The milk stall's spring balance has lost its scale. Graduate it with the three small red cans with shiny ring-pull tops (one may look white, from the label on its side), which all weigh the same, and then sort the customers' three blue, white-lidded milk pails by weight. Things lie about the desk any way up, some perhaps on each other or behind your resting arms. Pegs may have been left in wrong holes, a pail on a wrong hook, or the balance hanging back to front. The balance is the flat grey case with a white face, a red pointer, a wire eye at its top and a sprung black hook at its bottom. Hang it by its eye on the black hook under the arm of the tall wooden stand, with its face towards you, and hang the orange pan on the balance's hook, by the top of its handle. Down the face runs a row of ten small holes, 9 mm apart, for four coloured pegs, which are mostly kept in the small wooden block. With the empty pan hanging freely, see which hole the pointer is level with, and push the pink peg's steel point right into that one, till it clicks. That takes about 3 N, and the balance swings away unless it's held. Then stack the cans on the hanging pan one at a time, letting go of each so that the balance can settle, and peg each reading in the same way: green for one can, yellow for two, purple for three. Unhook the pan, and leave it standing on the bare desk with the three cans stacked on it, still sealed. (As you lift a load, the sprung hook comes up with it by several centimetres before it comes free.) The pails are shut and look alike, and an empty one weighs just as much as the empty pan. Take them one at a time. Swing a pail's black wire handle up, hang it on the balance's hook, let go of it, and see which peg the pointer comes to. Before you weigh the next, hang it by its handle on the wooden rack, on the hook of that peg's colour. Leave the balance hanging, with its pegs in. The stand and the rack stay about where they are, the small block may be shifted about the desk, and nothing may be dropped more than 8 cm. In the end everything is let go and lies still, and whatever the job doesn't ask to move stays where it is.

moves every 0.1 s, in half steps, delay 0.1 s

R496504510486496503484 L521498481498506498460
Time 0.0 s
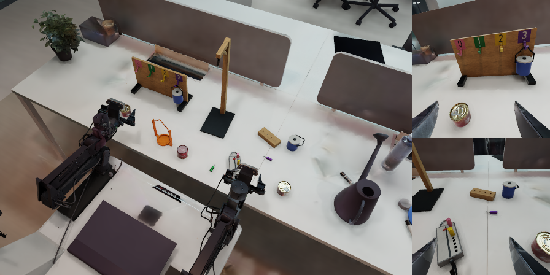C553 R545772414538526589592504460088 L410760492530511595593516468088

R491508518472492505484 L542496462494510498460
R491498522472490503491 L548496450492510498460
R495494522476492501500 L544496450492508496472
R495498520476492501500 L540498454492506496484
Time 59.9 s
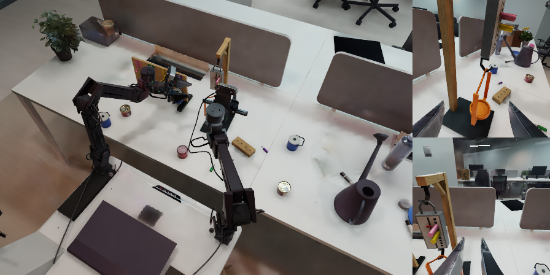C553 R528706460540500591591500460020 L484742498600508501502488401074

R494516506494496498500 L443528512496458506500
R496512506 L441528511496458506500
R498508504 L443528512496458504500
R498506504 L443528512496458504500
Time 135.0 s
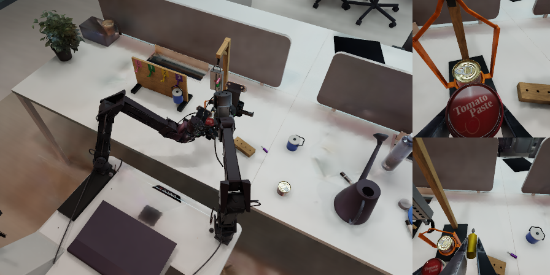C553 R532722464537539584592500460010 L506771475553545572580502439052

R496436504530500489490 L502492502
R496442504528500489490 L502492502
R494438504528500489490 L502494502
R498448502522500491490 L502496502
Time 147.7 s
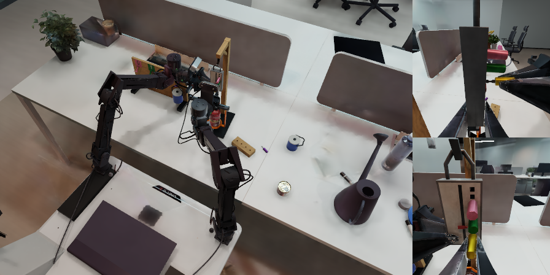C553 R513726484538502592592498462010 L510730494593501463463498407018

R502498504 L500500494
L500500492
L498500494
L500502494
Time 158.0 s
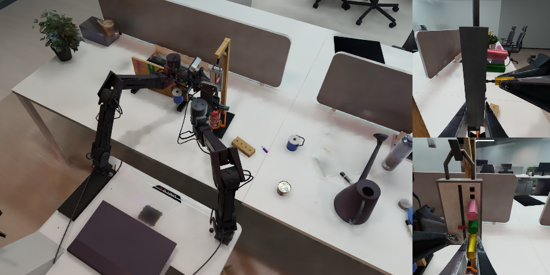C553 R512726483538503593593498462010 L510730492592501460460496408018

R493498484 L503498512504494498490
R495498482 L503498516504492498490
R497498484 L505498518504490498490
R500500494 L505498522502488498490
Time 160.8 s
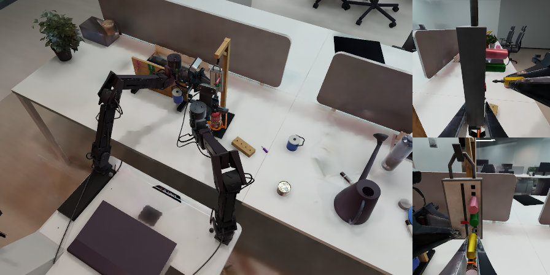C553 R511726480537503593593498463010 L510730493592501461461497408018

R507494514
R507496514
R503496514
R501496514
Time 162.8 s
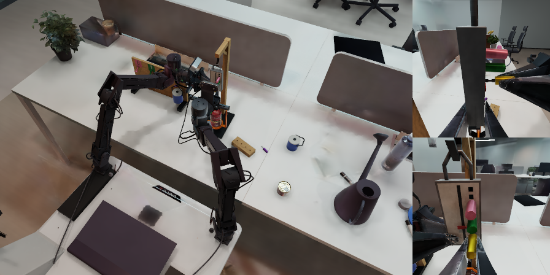C553 R512726483537503593593498463010 L510730493592501461461497408018

R499496482 L502498504
R503500486 L502500506
R508500494 L502500506
R510502502 L502500504
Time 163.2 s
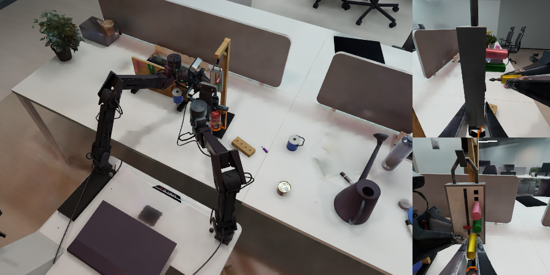C553 R511725481536502593593498464010 L510730492592501460461496408018

R512502507
R512504509
R510504508
R510504510
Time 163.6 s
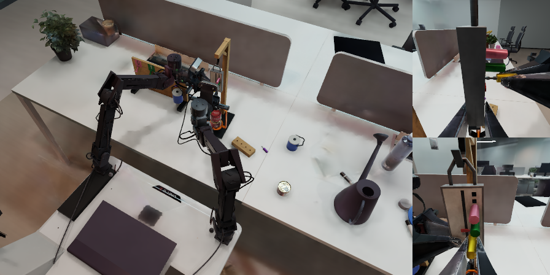C553 R512725483537502593593498463010 L511730493592501461461497408018

R506502506
R504504502
R506504500
R506504500
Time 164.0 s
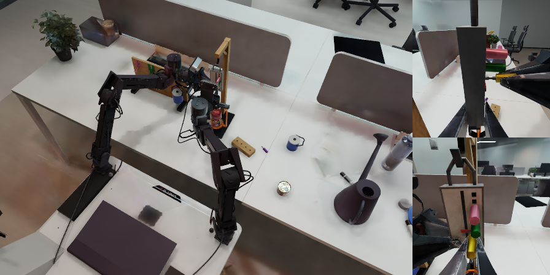C553 R512724484537502593593498463010 L511730494593501462462498407018

R504504498
R504504498
R506504498
R504504498
R504504498
R504504498
R504504500
R502504500
R502504500
R502504500
R502504500
R502504500
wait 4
R502502498
R504504498
R504506498
R504506496
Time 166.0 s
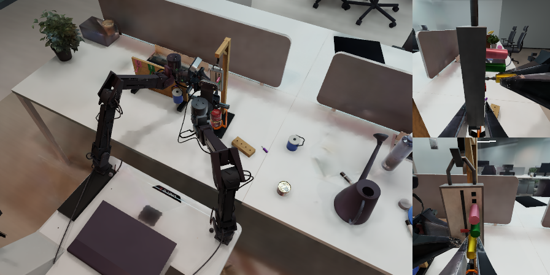C553 R512725484537502593593498463010 L511730494593501462462497407018

R504504496
R504502498
L502498508504494498490
R498502498 L502498508504496498490
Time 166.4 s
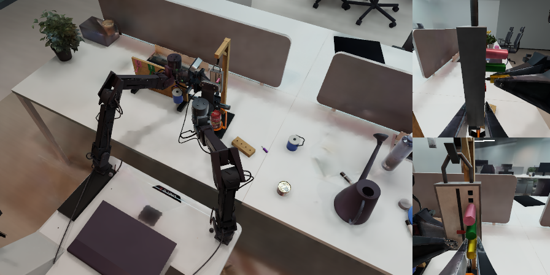C553 R513725484538502593593498462010 L510730492592501460460495409018

R498502498 L502498506504496498490
R496502498 L502498506
R496502498 L502498504
R498502496 L502498504
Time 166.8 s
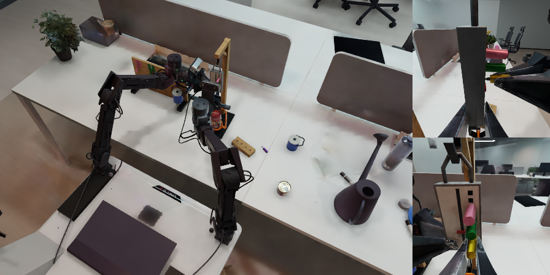C553 R513725484537502593593498463010 L510730492592501460460496408018

R498502498 L502498504
L502498504
L502498504
hold
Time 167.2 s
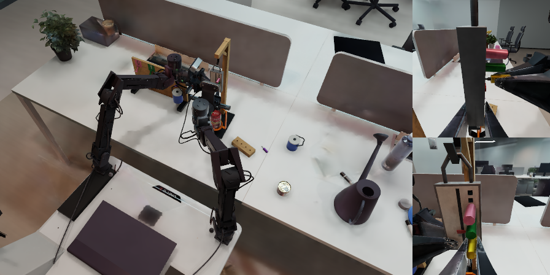C553 R513726484537502593593498463010 L511730492592501460460496408018

hold
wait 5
R502502504
R506502510
R505500514
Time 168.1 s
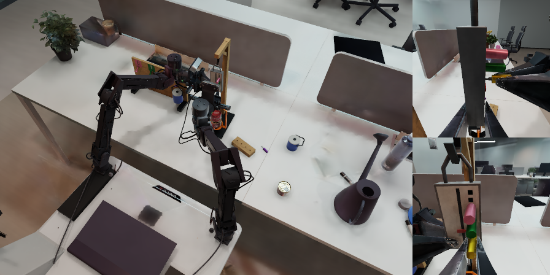C553 R513726484537502593593498463010 L511730493592501461461497408018

R505500516
R505502518
R505500518
R503500514
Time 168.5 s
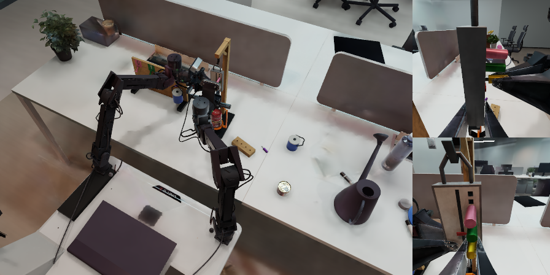C553 R514725486538502592592498462010 L511730493593501463463498407018

R502502510 L496502494
R502502508 L496502494
R502502508
R500502506
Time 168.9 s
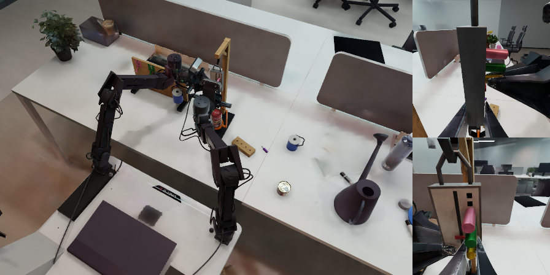C553 R515726487538502593593498462010 L511730493592501462462497408018

R498502504
R498502504
R500502502
hold
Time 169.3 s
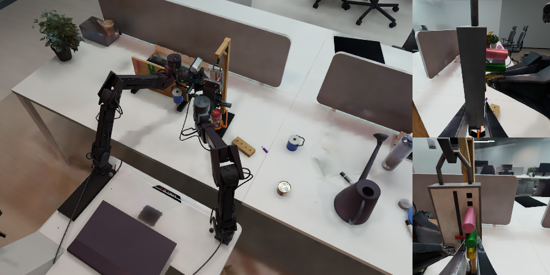C553 R514725487537502593593498463010 L511730493593501462462498407018

hold
hold
hold
hold
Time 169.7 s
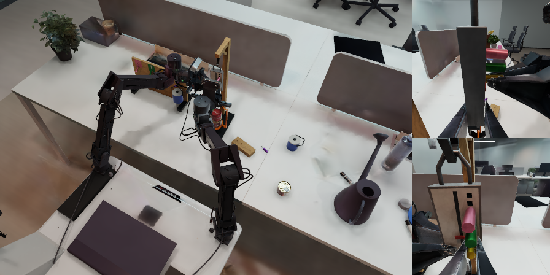C553 R514725487537502593593498463010 L511730493593501462462497407018

hold
hold
R500502500500500500514 L498500498500502500522
R500500500500500500510 L500500498500502500522
R498496500502500500506 L500498498504502498516
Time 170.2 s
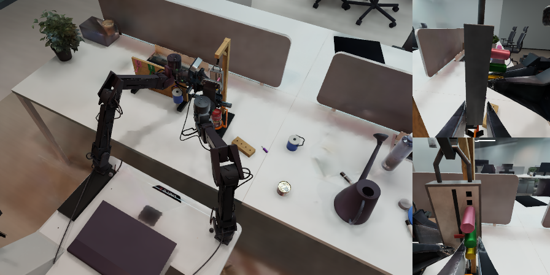C553 R515728488538504593593497462016 L510731493592502462462493408029

R490474498510498502500 L502490502510500492500
R490472498510498502500 L502490502510498492500
R496476498508498502500 L502490502508498494500
R498482498 L502494502504498496500
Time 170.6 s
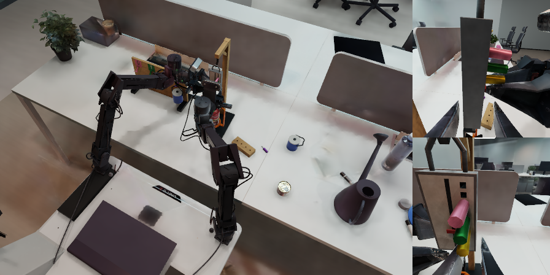C553 R515728488538504593593497462020 L510731493592502461462495408038

R500488500 L500496502
R500492500
hold
hold
